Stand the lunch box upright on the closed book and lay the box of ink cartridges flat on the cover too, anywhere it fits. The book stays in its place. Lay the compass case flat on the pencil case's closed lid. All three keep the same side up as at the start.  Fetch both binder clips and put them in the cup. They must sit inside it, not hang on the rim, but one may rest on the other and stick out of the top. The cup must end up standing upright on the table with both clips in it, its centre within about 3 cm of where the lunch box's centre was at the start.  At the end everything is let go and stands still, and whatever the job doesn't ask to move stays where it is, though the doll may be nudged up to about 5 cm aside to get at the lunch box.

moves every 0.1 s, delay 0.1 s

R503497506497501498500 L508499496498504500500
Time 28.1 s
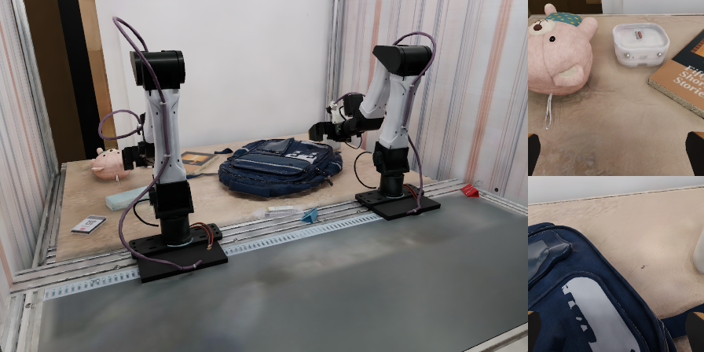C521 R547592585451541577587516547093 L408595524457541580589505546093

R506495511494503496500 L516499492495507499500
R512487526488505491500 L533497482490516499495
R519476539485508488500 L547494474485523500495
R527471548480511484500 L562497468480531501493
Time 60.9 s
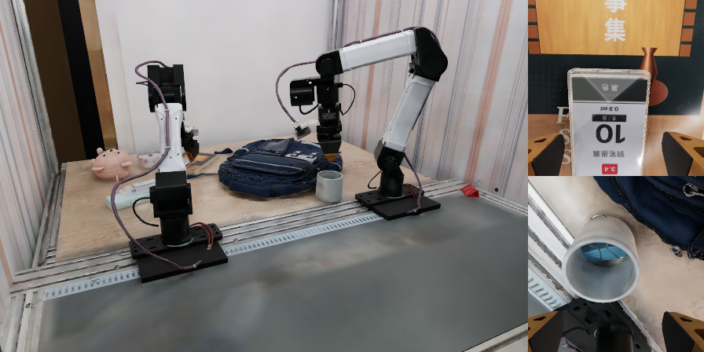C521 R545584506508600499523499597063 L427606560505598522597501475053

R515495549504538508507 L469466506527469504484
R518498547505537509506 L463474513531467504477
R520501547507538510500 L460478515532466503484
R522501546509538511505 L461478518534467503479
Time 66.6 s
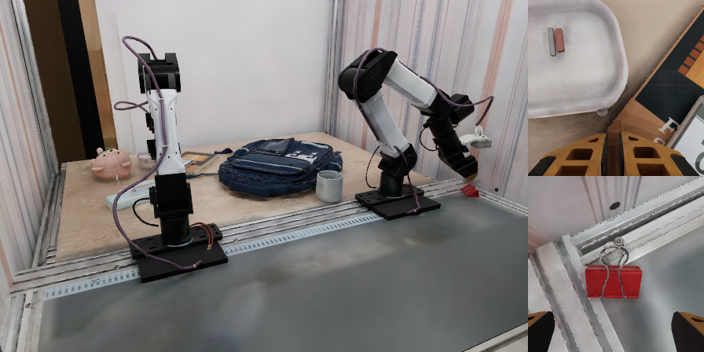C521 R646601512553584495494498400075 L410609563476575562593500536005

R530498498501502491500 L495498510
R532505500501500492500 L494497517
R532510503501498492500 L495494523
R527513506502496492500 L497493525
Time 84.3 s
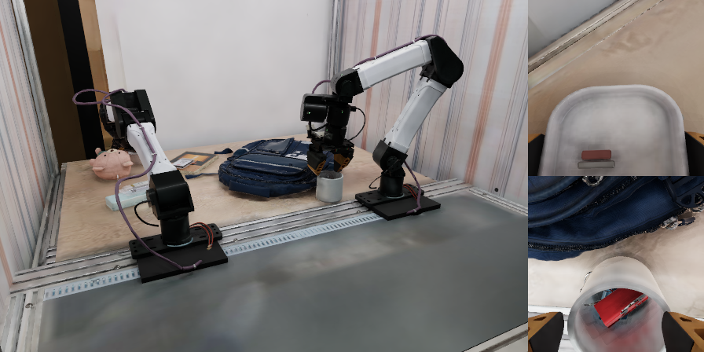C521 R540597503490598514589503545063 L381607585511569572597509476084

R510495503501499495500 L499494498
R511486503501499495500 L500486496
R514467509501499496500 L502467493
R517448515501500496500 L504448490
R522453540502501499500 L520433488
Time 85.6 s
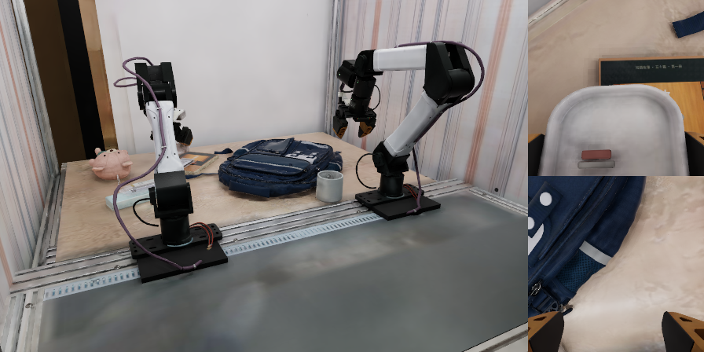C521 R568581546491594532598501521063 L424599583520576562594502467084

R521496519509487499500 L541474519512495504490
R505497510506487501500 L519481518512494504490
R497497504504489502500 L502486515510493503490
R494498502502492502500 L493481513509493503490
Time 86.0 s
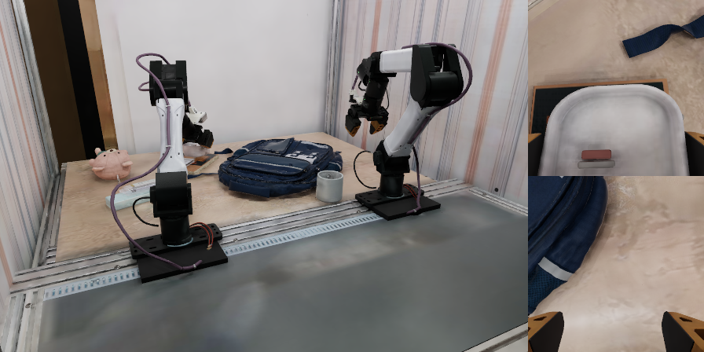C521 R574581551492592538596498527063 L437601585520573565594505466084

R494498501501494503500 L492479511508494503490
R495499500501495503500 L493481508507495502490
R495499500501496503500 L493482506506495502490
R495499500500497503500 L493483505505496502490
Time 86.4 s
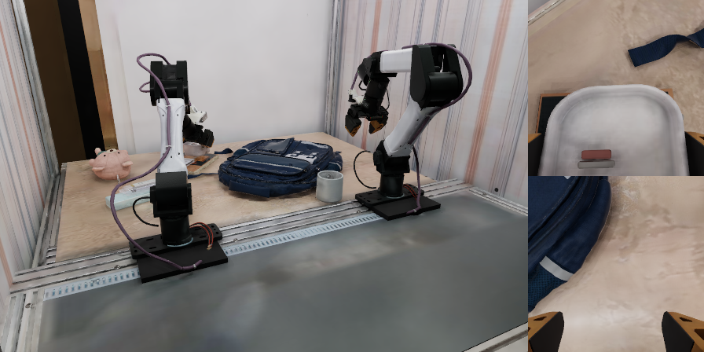C521 R574581551491592538595497530063 L436600587518572567594506467084

R495499500500497503500 L494482505505496502490
R495498500500497503500 L494482505505496502490
R495498500500497503500 L494482505505496502490
R495498500500497503500 L494482505505496502490
R495499500500497503500 L494482505504496502490
R495498500501497503500 L494482504504496502490
R496498500501497502500 L495483504504496502490
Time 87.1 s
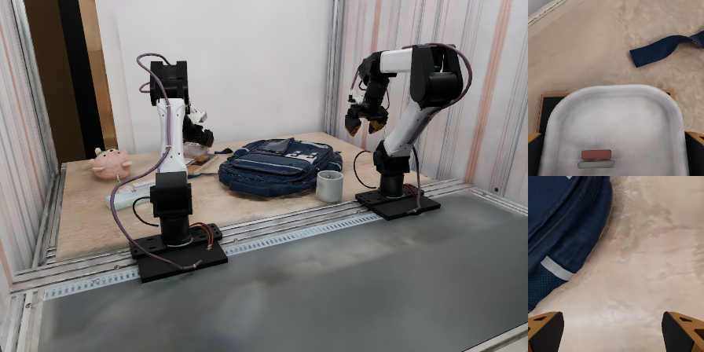C521 R574581551490592538595498530063 L436600587518571568595507468084

R497499501501498502500 L495482504504497502490
R497499501501498502500 L495483504504497502490
R497499501501498502500 L495482504504497502490
R497499500 L496482504504497501490
R497499500 L496482504504497501490
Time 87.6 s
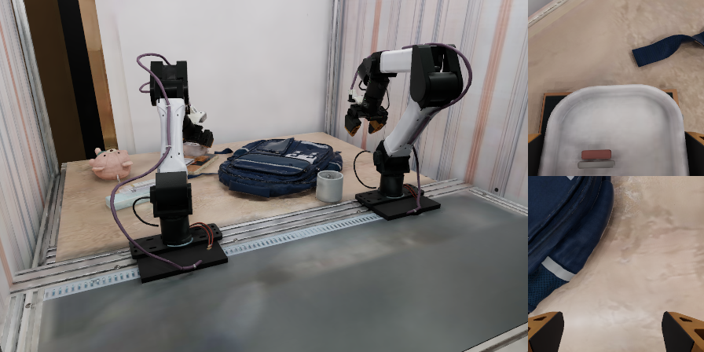C521 R573581551490592538595498531063 L436600587517572568595507469084

R498499500 L495483504504497501490
R498499500 L496482504504498502490
L496483504504498502490
L496482504504498502490
L496482504504498502490
L496482504504498502490
L496482504504498502490
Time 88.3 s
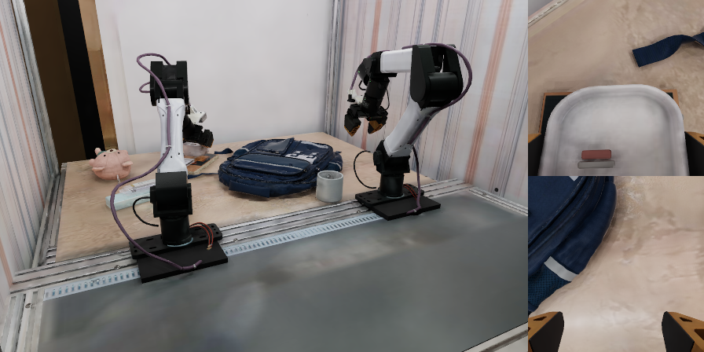C521 R573581551488592538595499532063 L436600587517572568595507469084

L496482504504498502490
L496482504504498502490
L496483504504498501490
L497483504504498501490
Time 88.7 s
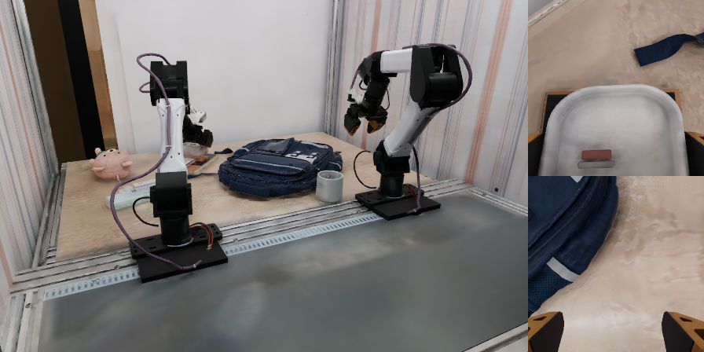C521 R573581551488592538595499532063 L435600587516572568595508470084

L498483503504499501490
L499483503504499500490
L499483503504499500490
L499484502504499500490
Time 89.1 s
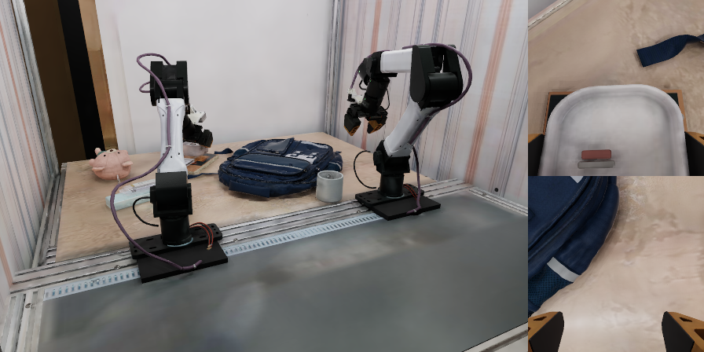C521 R573581551488592538595499532063 L435600587515572568595508470084

L499484502504499500490
L499484502503499500490
L500485501
L500485501
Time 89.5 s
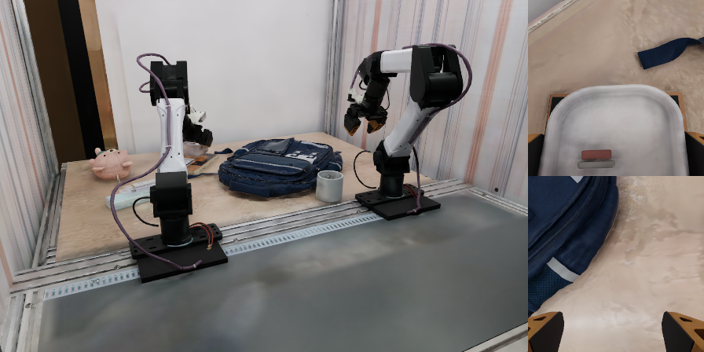C521 R573581551488592538595499532063 L435600588515571569595508471084

L499489502
L499493503
L499498504
L499503506
L499507506
L499513505
L499514504
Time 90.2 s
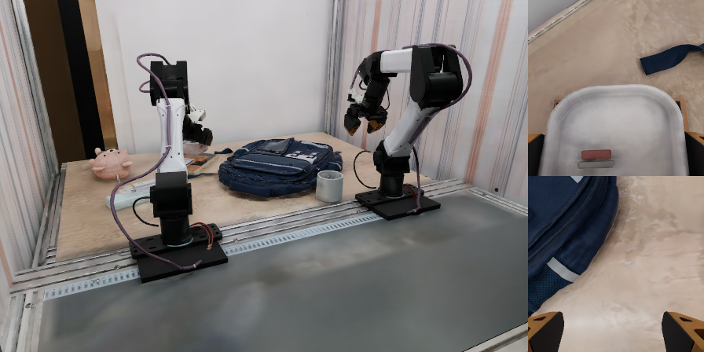C521 R573581551488592538595499532063 L434598589515569571595510471084

L499515502
L499517501498500500514
L500517500498500500510
L500517500498500500508
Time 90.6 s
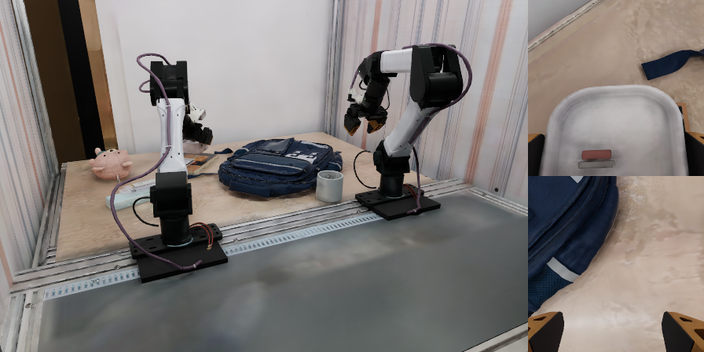C521 R573581551488592538595499532063 L434598590514568572595511471092

L500518499
L500519498497500499500
L500520498496499499500
L500512496496500499500
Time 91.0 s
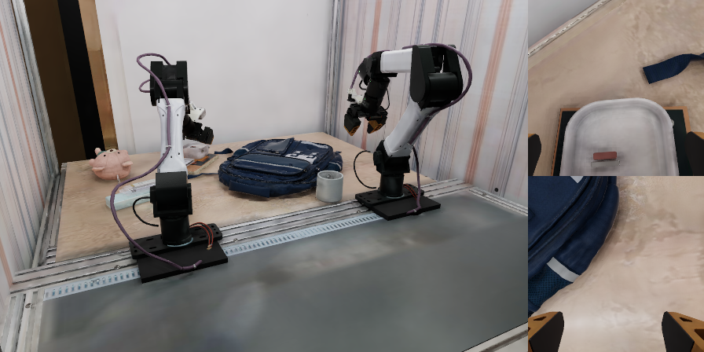C521 R573581551488592538595499532063 L434597591514567573595511471092

L501503494496500499500
L501481489496500499500
L502460485496500499500
L518448470493499497500
L534438460492498496500
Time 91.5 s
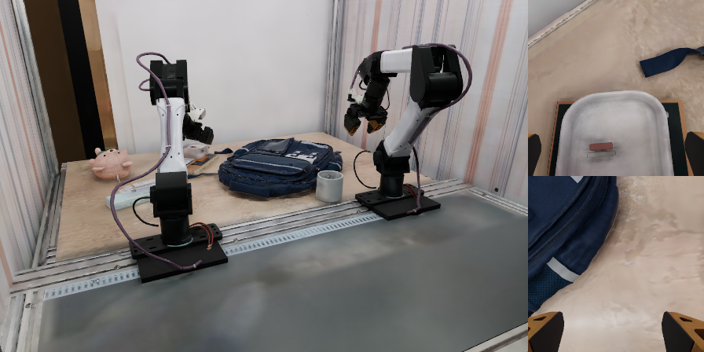C521 R573581551488592538595499532063 L435594588515570570595509471092

L551452447489497495500
L567480436483496493500
L571508430477495493500
L566519429475492494500
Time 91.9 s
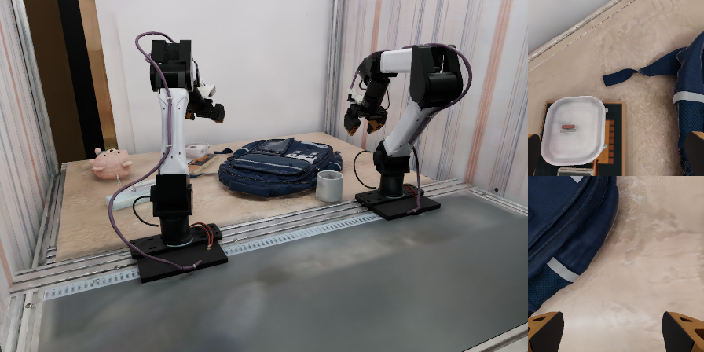C521 R573581551488592538595499532063 L454576575518571568596503471092

L560516429477490497500
L557508430480488498500
L556502431483488500500
L554501432484487501500
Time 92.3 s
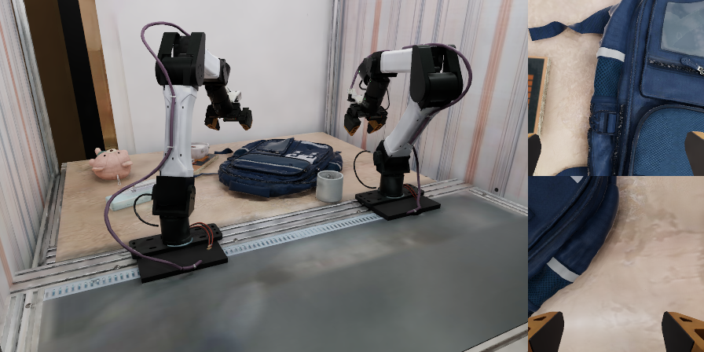C521 R573581551488592538595499532063 L477578557519581556597494476092

L552504431485486503500
L550507430485484504500
L547508430487484505500
L544507431488483507500
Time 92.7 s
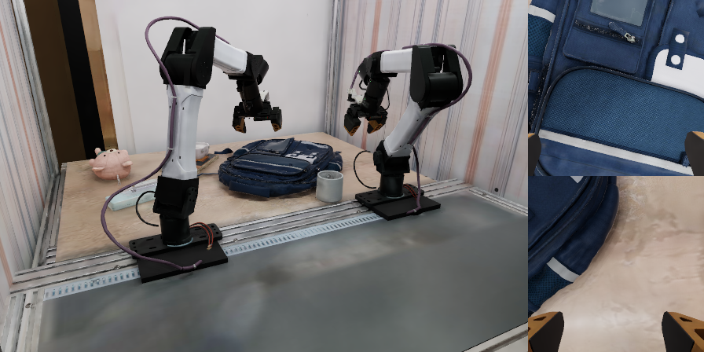C521 R573581551488592538595499532063 L501577539516585549598492483092

L541505433490482508500
L541501435493482508500
L542498440496482508500
L542504442497481510500
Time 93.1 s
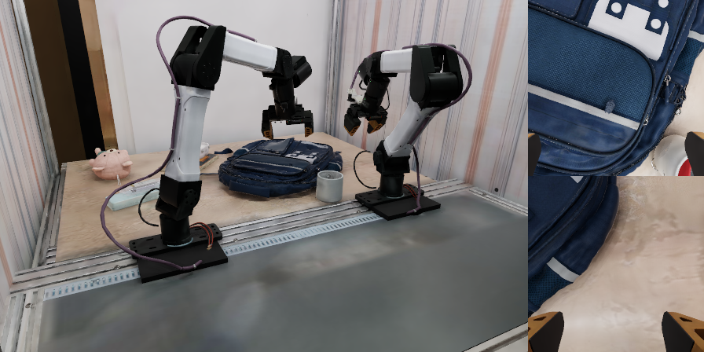C521 R573581551488592538595499532063 L523574519512587547599491492092

L538515445497481512500
L535520447498482513500
L519533462499484513500
L507544477500486512500
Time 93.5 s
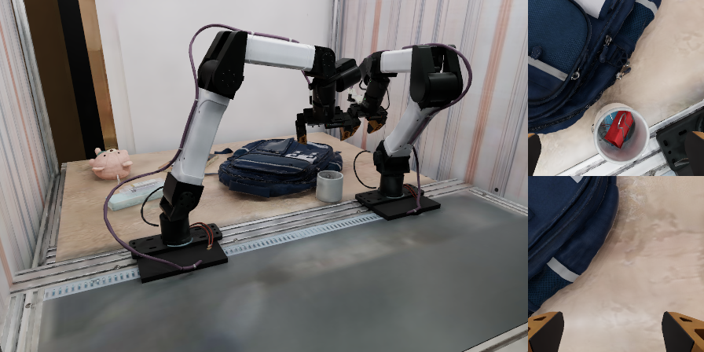C521 R573581551488592538595499532063 L542575505508588547600491501092

L492546492500489512500
L487544500500492512500
L485533501500495511500
L487523502501497509500
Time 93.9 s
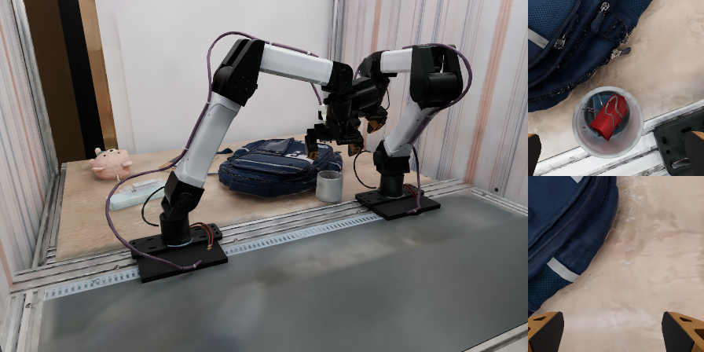C521 R573581551488592538595499532063 L545586500500589546599495509092

L488517502501498508500
L487515501501498509500
L486515501500498509500
L486515500500498509500
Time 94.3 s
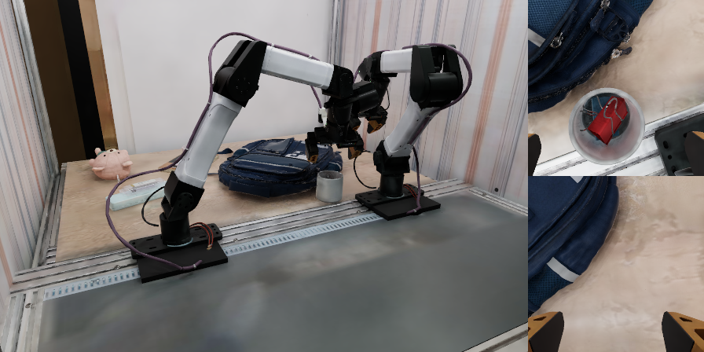C521 R573581551488592538595499532063 L545586501501588547599494510092

L486515500500498509500
L486515499500499509500
L486515500500499509500
L486515500500499510500
L486513500500499509500
L486513500500499509500
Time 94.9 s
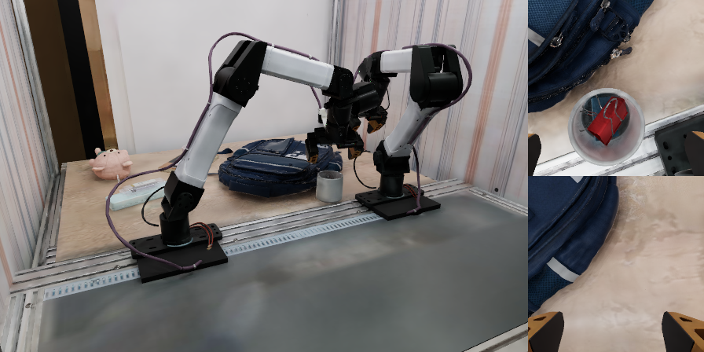C521 R573581551488592538595499532063 L546586501501588547599494510092

L486513500500499509500
L486513499500499509500
L486513499500499509500
L487513499500499509500
L488512499500499509500
L488512499499499508500
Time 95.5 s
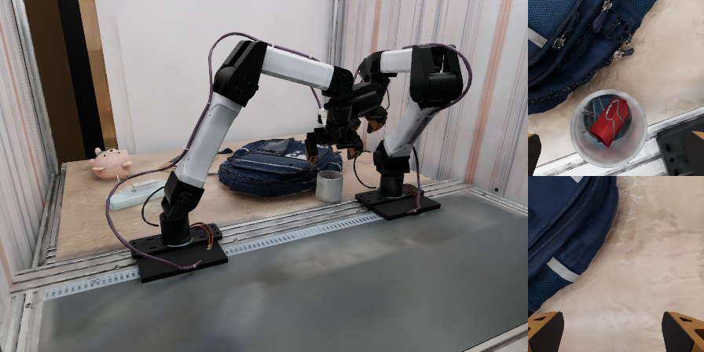C521 R573581551488592538595499532063 L545587501500588548599495510092

L488512499499499508500
L488512499499499508500
L488512498499499508500
L488512498499499508500
L488512498499499508500
L488512499499499508500
L488512499499499508500
L490511499499499507500
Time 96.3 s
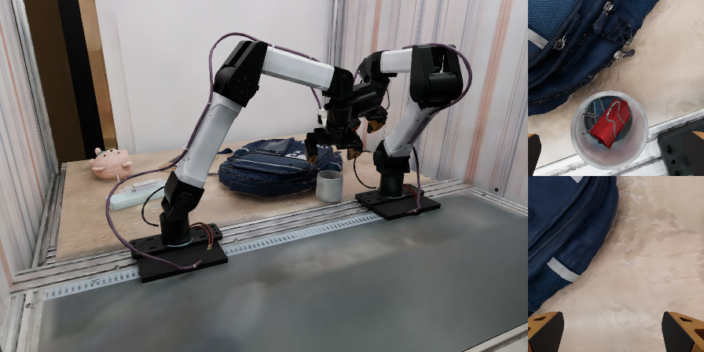C521 R573581551488592538595499532063 L545587501499588548599495510092

L490509498499499507500
L490509498499499506500
L490508498499499506500
L490508499499499506500
L490508498499499506500
L490508498499499506500
L490508498499499506500
L490508498499500506500
L490508498499500506500
L491508498499500506500
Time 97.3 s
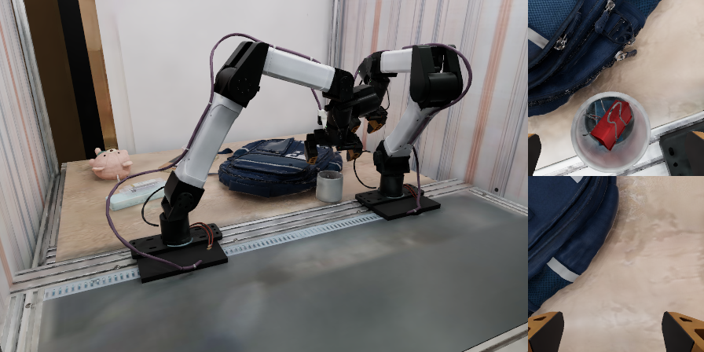C521 R573581551488592538595499532063 L544588501498588548599496511092

L492506498499500506500
L492506498499500506500
L492506498499500505500
L492504498499500505500
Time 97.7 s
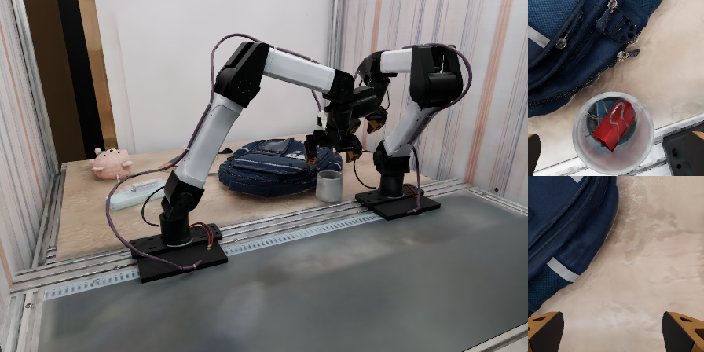C521 R573581551488592538595499532063 L544589502497588548599497511092

L492504498499500505500
L492504498499500505500
L495511498499500505500
L498517497499500505500
L500526498499500504500
L502530499499500503500
L503532500
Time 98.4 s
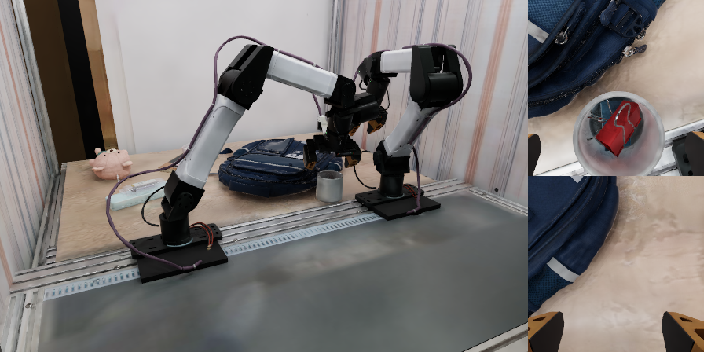C521 R573581551488592538595499532063 L543593501493588547599501511092

L506531502
L506528503
L506526503
L505517503
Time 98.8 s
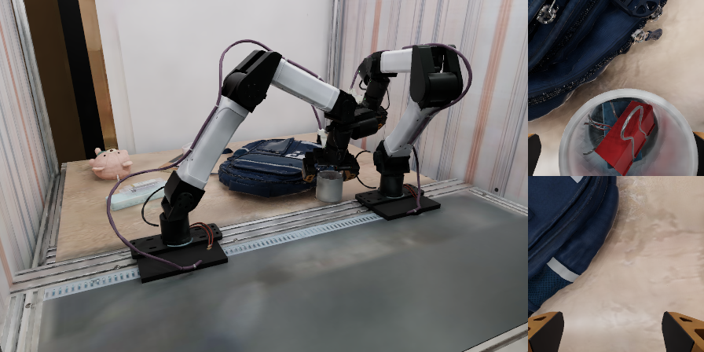C521 R573581551488592538595499532063 L543604501491589546599504511092

L505510503
L505504503502500498470
L504503502501500499470
L502503502501500500484
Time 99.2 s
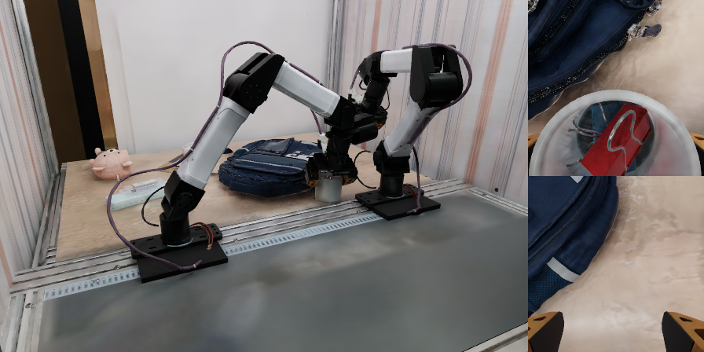C521 R573581551488592538595499532063 L544605502493588547599502511074

L501503501501500500490
L501503501501500500490
L501503501501500500490
L499495500
L497486499
L494465496
L491443494
L483419495
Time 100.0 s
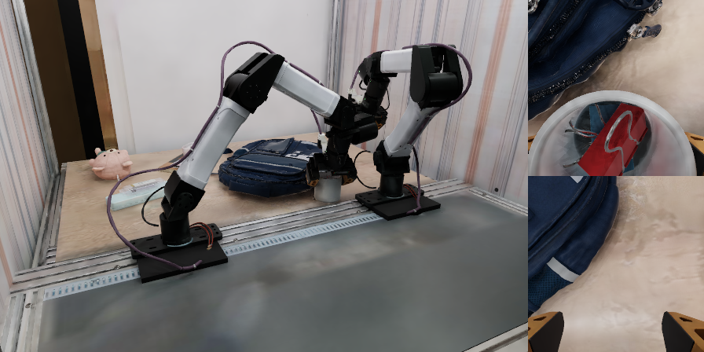C521 R573581551488592538595499532063 L542604501490589545599505511074

L479397497502500497490
L459403509501499495490
L439422519500498497490
L419454530497497500490
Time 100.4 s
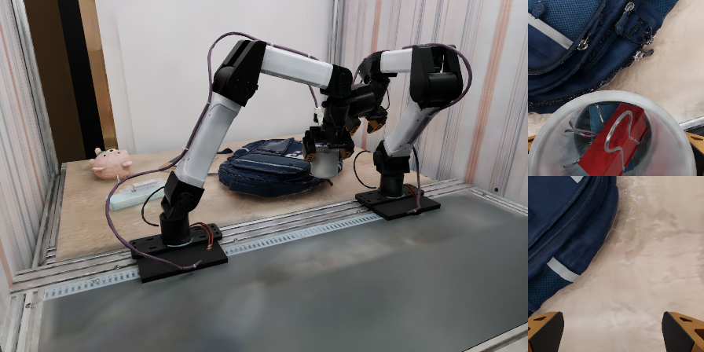C521 R573581551488592538595499532063 L536580503494588547599499514074

L414478533495498503490
L421490531495501502490
L431489531497504499490
L437484533500505495490
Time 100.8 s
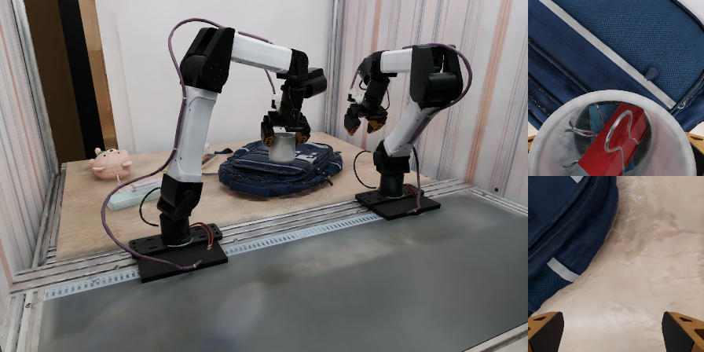C521 R573581551488592538595499532063 L508580513483591539597508524074

L441480538503505493490
L442479541504505492490
L442481542505506493490
L442482543506506493490
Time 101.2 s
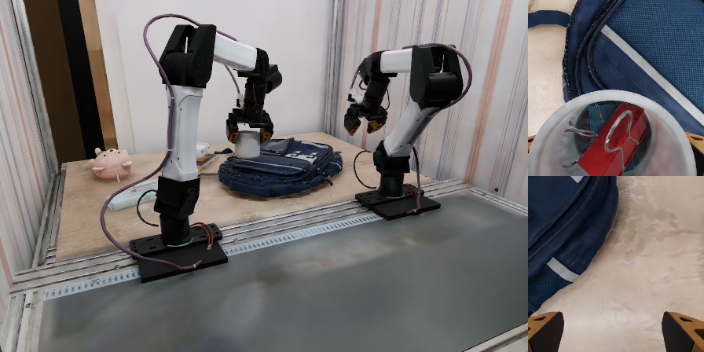C521 R573581551488592538595499532063 L479580526482593533595508530074

L442482543507507494490
L443481545508507494490
L443481548509507495490
L444481553510507495490
